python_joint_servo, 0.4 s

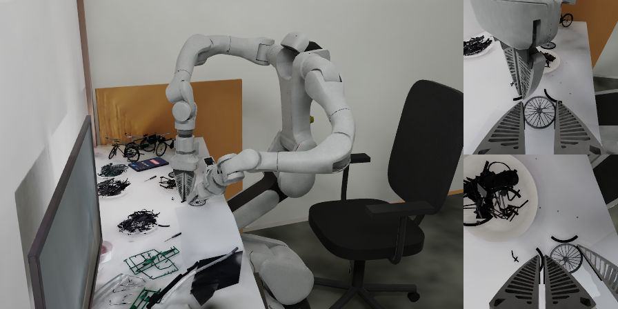R joints 17 -7 -123 -81 -49 54 20, 459 30 19, 5 7 -100, -79 62 0, 7. L joints 80 56 23 -111 -20 22 -57, 421 65 19, 12 -76 -64, -99 -15 0, 60. Camera 884 1682 809, -33 -88 -34, -94 35 0
right.servo_j([0.291, -0.127, -2.146, -1.406, -0.854, 0.946, 0.351])
right.gripper.move(0.007)
left.servo_j([1.389, 0.980, 0.408, -1.932, -0.351, 0.383, -0.992])
left.gripper.move(0.060)

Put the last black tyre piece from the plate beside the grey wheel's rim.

right.servo_j([0.289, -0.126, -2.148, -1.406, -0.856, 0.943, 0.348])
right.gripper.move(0.019)
left.gripper.move(0.057)
